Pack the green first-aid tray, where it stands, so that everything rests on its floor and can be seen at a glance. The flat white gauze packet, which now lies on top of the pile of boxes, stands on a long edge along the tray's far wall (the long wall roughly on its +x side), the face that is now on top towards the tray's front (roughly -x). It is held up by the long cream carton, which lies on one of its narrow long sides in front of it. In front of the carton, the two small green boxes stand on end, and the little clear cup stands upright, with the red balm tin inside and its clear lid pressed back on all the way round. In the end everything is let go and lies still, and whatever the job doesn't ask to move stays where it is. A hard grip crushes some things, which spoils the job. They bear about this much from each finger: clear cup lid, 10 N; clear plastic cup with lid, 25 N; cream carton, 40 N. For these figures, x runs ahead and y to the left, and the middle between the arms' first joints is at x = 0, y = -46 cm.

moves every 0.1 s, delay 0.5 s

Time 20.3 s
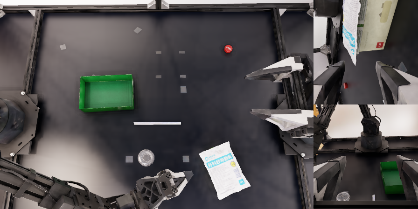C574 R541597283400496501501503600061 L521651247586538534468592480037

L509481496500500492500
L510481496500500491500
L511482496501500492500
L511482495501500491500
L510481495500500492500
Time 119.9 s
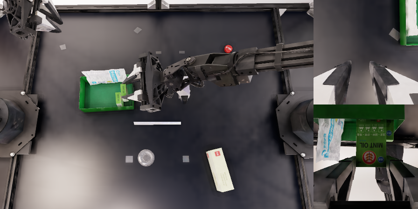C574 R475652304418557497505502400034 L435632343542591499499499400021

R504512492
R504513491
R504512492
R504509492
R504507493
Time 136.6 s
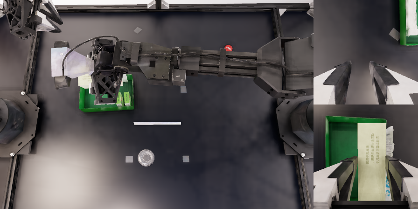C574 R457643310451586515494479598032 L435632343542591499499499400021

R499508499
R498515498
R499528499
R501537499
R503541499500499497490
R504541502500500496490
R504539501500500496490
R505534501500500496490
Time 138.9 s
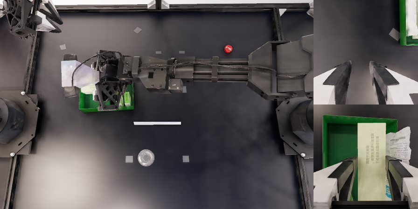C574 R455655310448584515494479598032 L435632343542591499499499400021

R501503502
hold
hold
hold
R500500500500500500514
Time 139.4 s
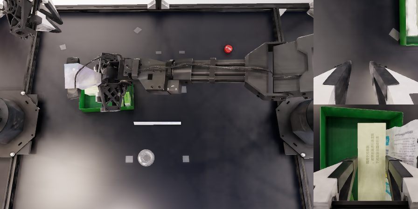C574 R456660310451586515493479598032 L435632343542591499499499400021

R500500500500500500507
hold
hold
hold
hold
hold
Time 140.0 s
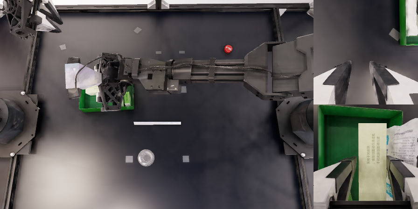C574 R456660311451586515493479598038 L435632343542591499499499400021

R500498498
R500495498
R500490496
R500487495
R499470495
R497455493
R495455493500500504500
R496451491501499507500 L503500494500499501539
R499449490502499509500 L507500488499498502539
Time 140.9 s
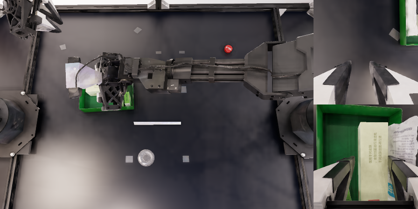C574 R457661311452586515493479598039 L435632343542591499499499400021

R501448491503499510500 L509500485499499502525
R505452487504498512517 L513502476499499503506
R509455485505497515517 L516503469498498505500
R510458484505496516510 L519504466498498506500
R514461481504495516500 L519506465499498506500
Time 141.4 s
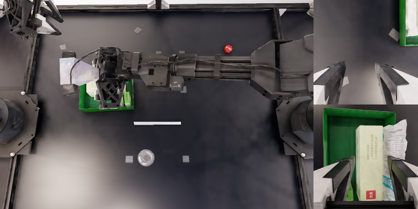C574 R458651310452586515493479598039 L436632342542591499501499400044

R518465478503494515500 L519507465499498506500
R519468477503494515500 L519506466500499506500
R522474473502492514500 L519507466500499506500
R525481469502491514500 L519508466501499505500
R527486469501491513500 L518509467501499505500
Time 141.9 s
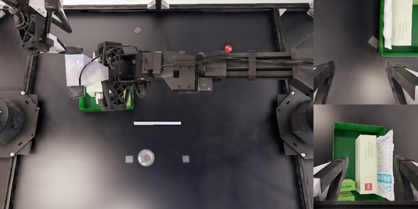C574 R461635305437575519494471596056 L443633331536593497505495400059

R527494468500489512500 L518511467501499505500
R527502468499488510500 L518512468502498505500
R528507467499488509500 L520510468502498505500
R519504478499492506500 L514506480502500503500
R517510479498492505500 L516504481503499501500
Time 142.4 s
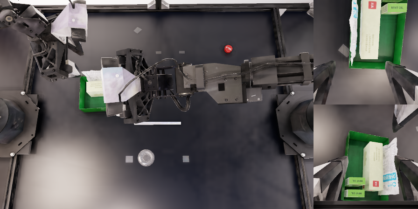C574 R470625295421560514491466594056 L452635315529596496510493401059

R520518476497491505500 L519504480504496501500
R523522473495490505500 L523506471504497501500
R516515480495493504500 L517503479503500500500
R515519481495492502500 L518503480503498499500
R517526480494491501500 L520504479504495499500
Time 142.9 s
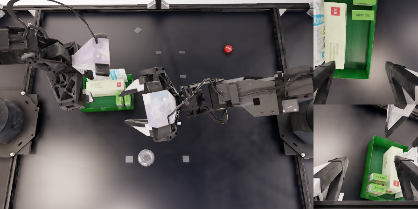C574 R480626284413549501481465592056 L458640301521598497514494401059

R519532479493490501500 L523506471504496499500
R513526485495493500500 L517503478504498499500
R512530487493493498500 L518503480504497497500
R514537487490492497500 L522504477504494496500
R516543486489491497500 L525506470504494496500
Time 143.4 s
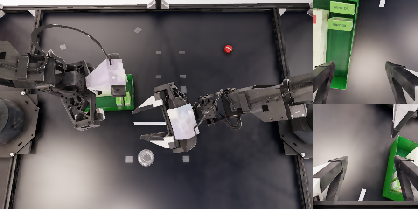C574 R488633275411543487471468590056 L464643290518598502521498402059

R511531492492495497500 L518503479503498497500
R510532492491495496500 L517504479503497496500
R510536492489495495500 L522504477503493495500
R512542492488494495500 L524507469503493494500
R510535494490495495500 L523507469502493494500
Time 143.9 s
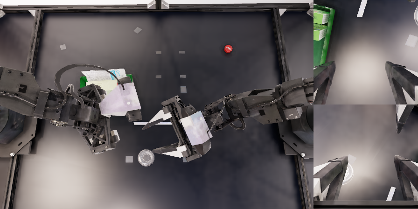C574 R493642268412540473461476589056 L470646280518598506529501404059

R508526496492497496500 L521506473502494493500
R505519499494498497500 L519504479502495494500
R505516498495499497500 L517502484502496494500
R504514499496499497500 L514500487501497495500
R503512500497500497500 L511498491501498496500
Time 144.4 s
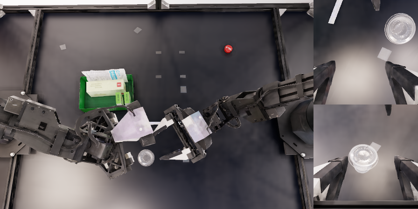C574 R498657263417537458451490587056 L478651266521597512540502409059

R502509501 L510497493501499496500
R501507501 L509498493501498496500
R501506502 L510497493501499496500
R502506501 L509497492501499496500
R501506502 L509497493501499496500
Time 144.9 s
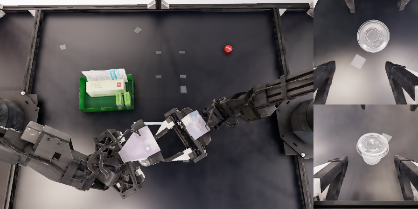C574 R499662262419535452448497586056 L483655258525596515549501413059

R501505501 L510496493501499496500
R501503500 L508496495500500496500
L506495498501500497500
L505494500
L504494500
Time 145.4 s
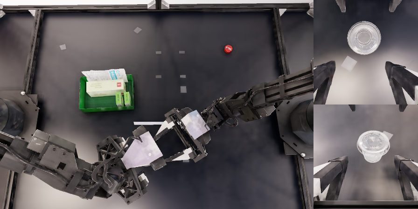C574 R499663262420535452448498586056 L485657255526595516552500415059

L504494500
L505494500
L504495500
L502496499
L501497500
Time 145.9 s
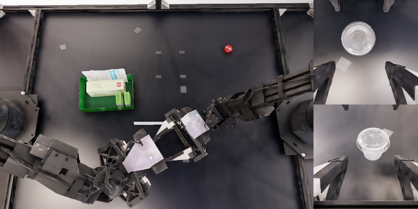C574 R500664262420536452449499586056 L486657254527595517553500415059

L500498500
hold
L500498500
L500498500
hold
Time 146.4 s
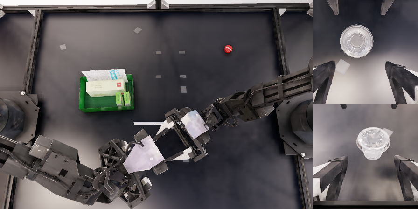C574 R500664262420536452449500586056 L487656254528594518553500415059

hold
hold
L501497500
L501498500
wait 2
R496505498 L503506504
R490508495 L507513509
R486510493 L507516509
R485508491 L506518511500500501500
R486507492 L502518510
R488505494 L501517509
R490503495 L499517509501500503500
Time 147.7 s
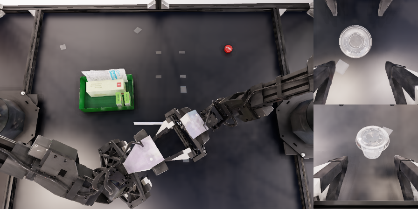C574 R499665263420536453449500586056 L488656253530594517553499415059

R492503496 L498517508502501504500
R492502495 L497515507502500504500
R492502495 L496513506501500503500
R492501494 L497511505
R493500496 L497511505
